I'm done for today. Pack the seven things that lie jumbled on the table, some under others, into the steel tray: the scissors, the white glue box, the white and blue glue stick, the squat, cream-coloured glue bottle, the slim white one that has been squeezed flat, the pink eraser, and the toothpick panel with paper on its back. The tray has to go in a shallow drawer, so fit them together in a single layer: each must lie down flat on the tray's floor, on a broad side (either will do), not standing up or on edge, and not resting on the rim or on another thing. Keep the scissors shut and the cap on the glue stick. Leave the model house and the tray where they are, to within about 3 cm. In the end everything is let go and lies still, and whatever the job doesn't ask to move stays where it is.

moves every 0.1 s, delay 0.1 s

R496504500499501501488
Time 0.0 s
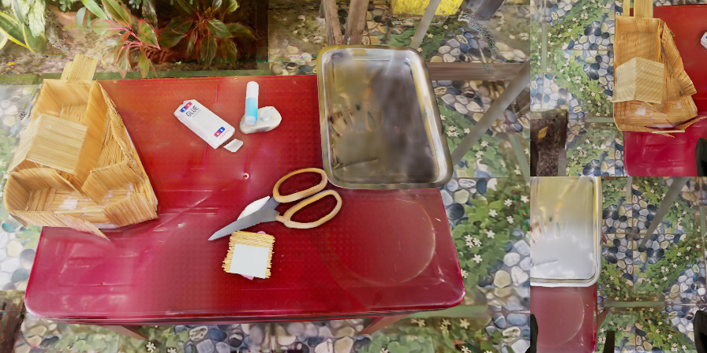C563 R591569310497587549600502502098 L414568305497588547600501505098

R493507500499503501488
R484516499497507503481
R474522499496511504487
R462529499494517505480
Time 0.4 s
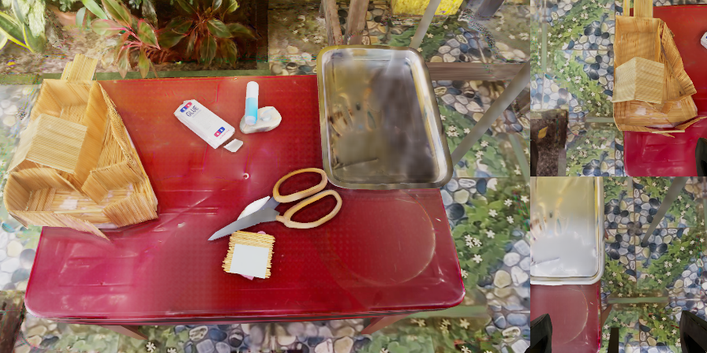C563 R586574310496590544600505499075 L414568305497588547600501505098

R456533500493523506487
R451539500493529507481
R450544501492535507487
R448550503491538506493
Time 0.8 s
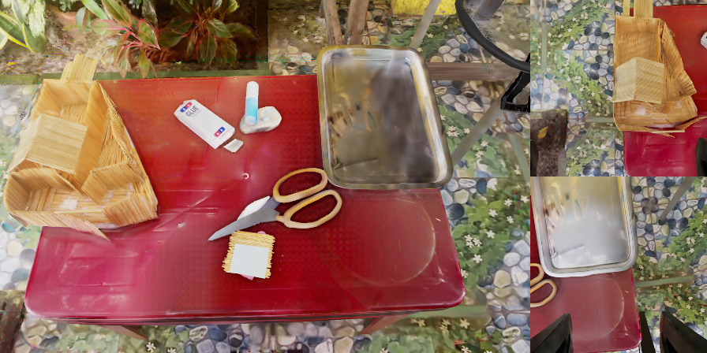C563 R570585308496593536599509486053 L414568305497588547600501505098

R447553505491540506500
R446555505492541505500
R445554504493541504500
R444553504493540503500
